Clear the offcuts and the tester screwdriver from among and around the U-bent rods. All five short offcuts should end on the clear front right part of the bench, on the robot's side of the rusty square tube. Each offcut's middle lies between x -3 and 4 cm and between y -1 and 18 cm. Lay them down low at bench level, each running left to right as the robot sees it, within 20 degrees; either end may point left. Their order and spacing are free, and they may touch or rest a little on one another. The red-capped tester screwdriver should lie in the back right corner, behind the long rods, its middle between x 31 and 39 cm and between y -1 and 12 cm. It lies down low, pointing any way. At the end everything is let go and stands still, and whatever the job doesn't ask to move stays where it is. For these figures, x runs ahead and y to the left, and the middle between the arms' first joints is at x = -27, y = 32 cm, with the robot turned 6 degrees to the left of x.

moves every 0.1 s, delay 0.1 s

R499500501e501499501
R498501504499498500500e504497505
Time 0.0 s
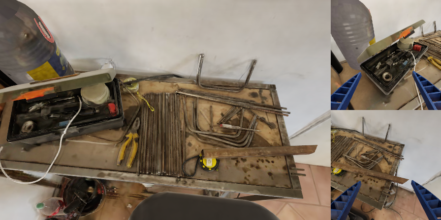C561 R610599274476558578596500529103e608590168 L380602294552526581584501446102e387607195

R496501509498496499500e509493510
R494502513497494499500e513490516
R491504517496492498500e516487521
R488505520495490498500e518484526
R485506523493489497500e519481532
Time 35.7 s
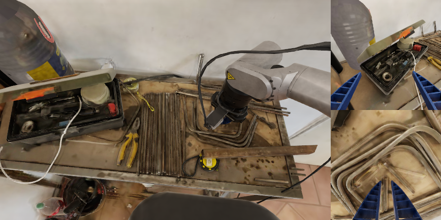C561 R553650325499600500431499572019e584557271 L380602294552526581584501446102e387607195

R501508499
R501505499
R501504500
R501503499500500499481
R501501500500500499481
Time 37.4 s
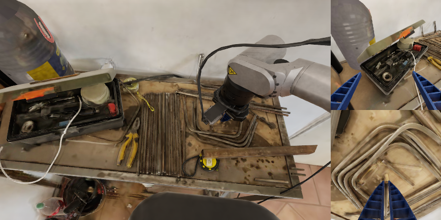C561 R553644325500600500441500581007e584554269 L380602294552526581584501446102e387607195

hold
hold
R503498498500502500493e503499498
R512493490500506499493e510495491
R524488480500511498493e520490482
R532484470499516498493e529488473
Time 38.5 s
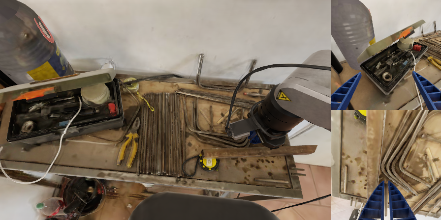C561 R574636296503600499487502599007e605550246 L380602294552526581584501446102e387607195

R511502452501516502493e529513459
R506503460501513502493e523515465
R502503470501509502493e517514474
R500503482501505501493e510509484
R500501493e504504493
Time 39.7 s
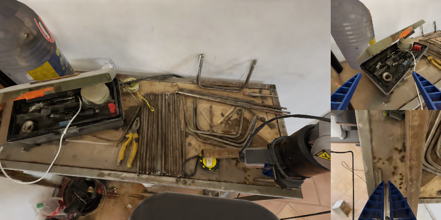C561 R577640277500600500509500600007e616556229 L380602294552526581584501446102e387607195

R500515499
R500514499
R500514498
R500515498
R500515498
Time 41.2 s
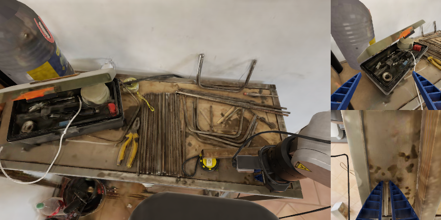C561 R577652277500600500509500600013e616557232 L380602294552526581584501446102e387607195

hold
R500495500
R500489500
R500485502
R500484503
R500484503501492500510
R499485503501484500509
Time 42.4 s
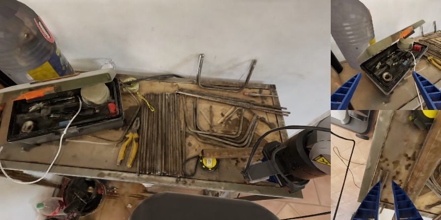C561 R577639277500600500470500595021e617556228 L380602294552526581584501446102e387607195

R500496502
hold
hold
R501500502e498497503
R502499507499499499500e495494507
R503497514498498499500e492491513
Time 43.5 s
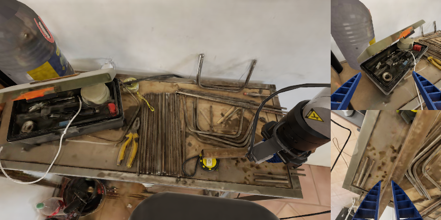C561 R579636295501600494459505591021e605549243 L380602294552526581584501446102e387607195

R497502547499493499500e471495538
R493504549500491500500e469500539
R490507550501490500500e468504537
R487509548502490500500e468508536
R484511545502490501500e469511532
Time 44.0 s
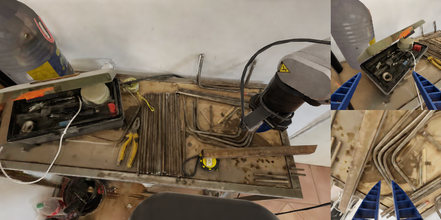C561 R576638317501600495444505583021e593549259 L380602294552526581584501446102e387607195

R483512541502490501500e472514529
R484512536503491500500e475514524
R484511529503493501500e480513518
R487508521502494501500e485510513
R492505512501496501500e491507508
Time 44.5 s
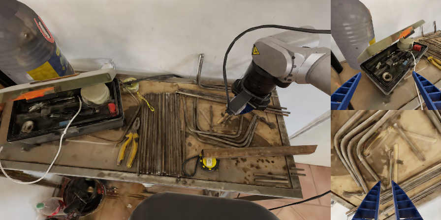C561 R568643334500600500432500573021e582554270 L380602294552526581584501446102e387607195

R496502505e496503503
R498501501
hold
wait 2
R500506500
R500512500500501500500
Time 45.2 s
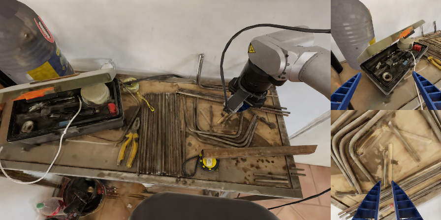C561 R567644335499600501431499573021e580555272 L380602294552526581584501446102e387607195

R501516499
R501515499499502499500
R501509499
R500508500
R501510500e506507501
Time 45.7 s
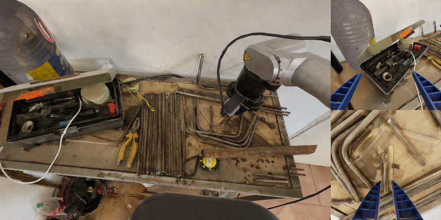C561 R567649335500600500433500574021e580558273 L380602294552526581584501446102e387607195

R501509499e507507501
R498505498
R499503499
R500502500500500501479
R500501500501500501479
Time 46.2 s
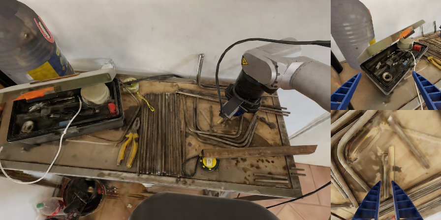C561 R567652335500600500433500574010e581559274 L380602294552526581584501446102e387607195

R500500501501500500491
R500500500500500500493
R500500500500500500493
R500500500500500500493
R500495500
R500489500
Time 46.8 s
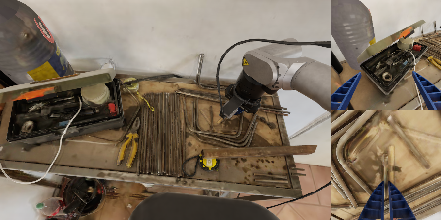C561 R568652334500600500433500574007e582559273 L380602294552526581584501446102e387607195

R500484501
R500483502
R499484502500508500493
R499484501500516500493
R500490501501510500493
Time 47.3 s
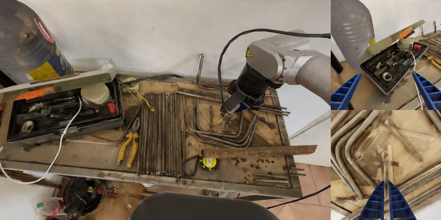C561 R567645334500600499442500582007e581557272 L380602294552526581584501446102e387607195

R501496501
hold
hold
hold
R503498498500502500493e502499499
R510496490499505500493e510496494
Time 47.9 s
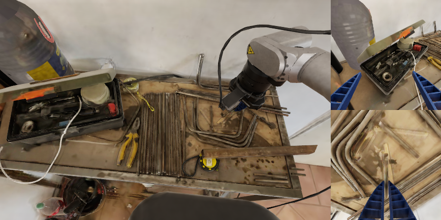C561 R569644334500600500446500584007e584555269 L380602294552526581584501446102e387607195

R520493478497509500493e520493486
R527490466496513500493e530491478
R530488458496515500493e537490470
R529488451497516500493e541492463
R528489447498517500493e543495457
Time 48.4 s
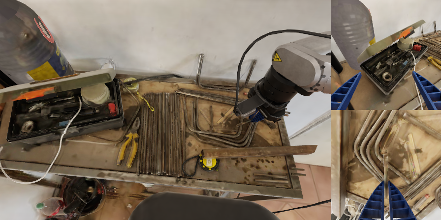C561 R583639313501600494471506595007e598553256 L380602294552526581584501446102e387607195

R524490445499517500493e542501453
R520493446500517500493e540507450
R514496449502515501493e536512451
R510499455503513500493e530516453
R506500462504511500493e524518458
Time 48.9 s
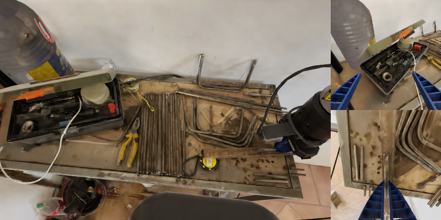C561 R592637287500600496501504600007e615556234 L380602294552526581584501446102e387607195

R503501470504509500493e518517465
R502501478504506500493e512514474
R500501487503503500493e507509484
R499500495e502503494
hold
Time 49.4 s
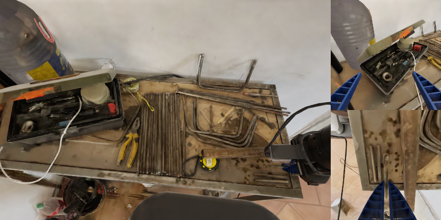C561 R593637280500600501509499600007e620562223 L380602294552526581584501446102e387607195

hold
hold
hold
R500506500
R500512500
R500515499
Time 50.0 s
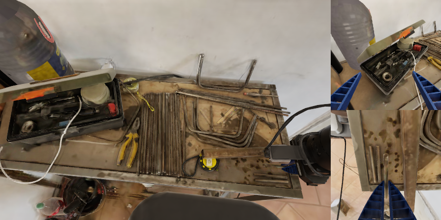C561 R593639280500600501509499600007e620562223 L380602294552526581584501446102e387607195

R500515499
R500515499
R500515498
R500515498
R500515499
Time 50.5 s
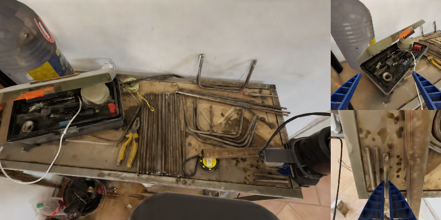C561 R593647280500600501509499600007e621562223 L380602294552526581584501446102e387607195

R500514499
R500513498
R499509498
R499506499
R500503500499500500514
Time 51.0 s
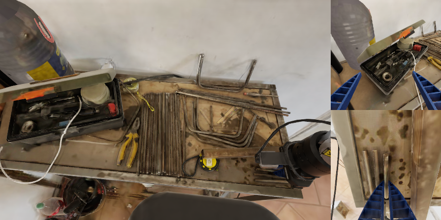C561 R593652280500600501509499600007e620563224 L380602294552526581584501446102e387607195

R500502499499500500505
hold
hold
hold
hold
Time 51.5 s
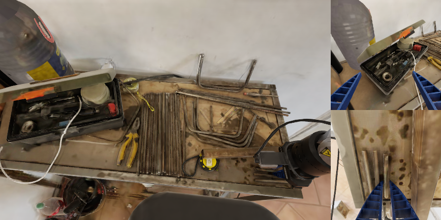C561 R593652279500600500509500600013e620562225 L380602294552526581584501446102e387607195

hold
R500494500
R500488500
R500484503
R500484503
R500484502501508500509
R500485502501516500509
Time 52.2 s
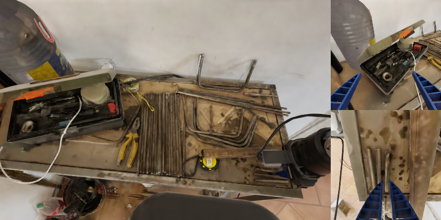C561 R593646279500600499514501599015e620562224 L380602294552526581584501446102e387607195

R500485503501519500506
R500484503501519500500
R500484502501514500500
R500484502501509500500
R500490502501505500500
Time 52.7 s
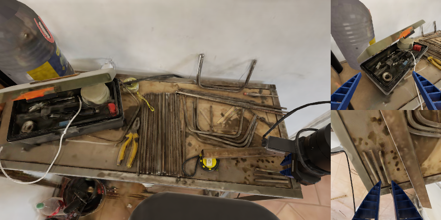C561 R593639279500600499541501591021e620561224 L380602294552526581584501446102e387607195

R500496503
R501498501
hold
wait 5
R500500502e499499502
R502499507499502500500e497496507
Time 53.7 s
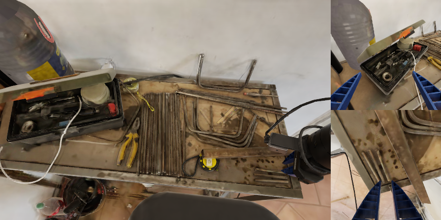C561 R593638280500600500542500591021e619560225 L380602294552526581584501446102e387607195

R504499515498505500500e493492515
R506500522497507500500e490489523
R507501529497509500500e487488529
R508502535497510500500e483489534
R507504539498510500500e480491537
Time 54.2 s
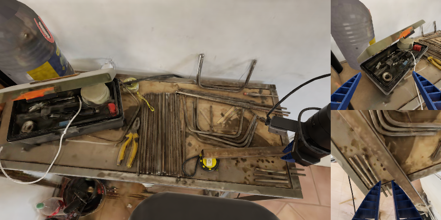C561 R596637292499600496554504584021e614557236 L380602294552526581584501446102e387607195

R506506542499510499500e478495539
R505508544500509498500e476499540
R502510545501508499500e475503539
R500511543501507499500e476506536
R500512538502507498500e477509532
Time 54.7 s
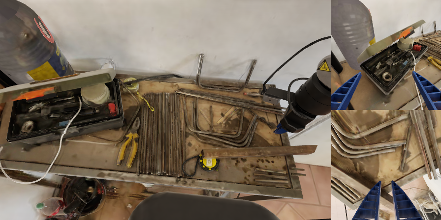C561 R597641317499600498567502574021e603556255 L380602294552526581584501446102e387607195

R497511532502505499500e481509525
R497509523501503499500e485508519
R499507514e491506511
R500504505e497502504
R500502501
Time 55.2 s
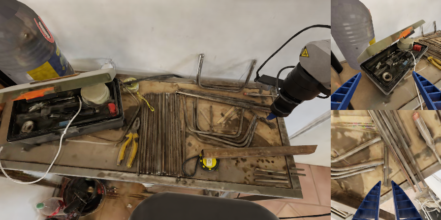C561 R597643325500600500570500571021e597559263 L380602294552526581584501446102e387607195

hold
hold
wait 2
R500507499500501500500
R499512499
R500515497500502500500
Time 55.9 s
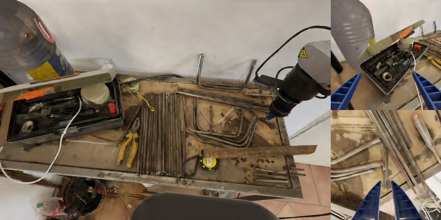C561 R596645325500600500570500571021e597559264 L380602294552526581584501446102e387607195

R501515498
R501509498
R501508499
R500510500
R501509499e496498502
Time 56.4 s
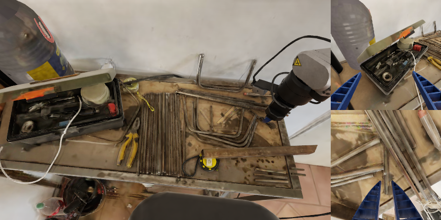C561 R596651325500600500571500570021e598560264 L380602294552526581584501446102e387607195

R500505499e496497502
R502502500
R500501500500500500479
R500501500500500500479
R500501500500500500491
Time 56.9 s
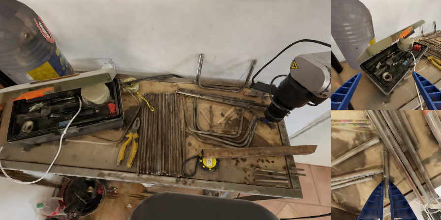C561 R596652325500600500572500570007e597560264 L380602294552526581584501446102e387607195

R500501500500500500493
R500501500500500500493
R500501500500500500493
R503497500
R507494499
R506490500
R502487501
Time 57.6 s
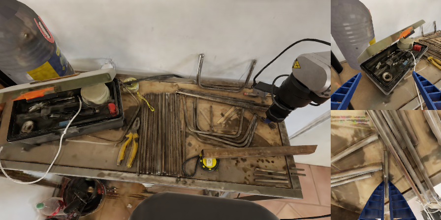C561 R598651324500600499571500570007e597560264 L380602294552526581584501446102e387607195

R499486501
R499486501
R500486502501492500493
R500485502501484500493e496491498
R499490501500490500493e496493499
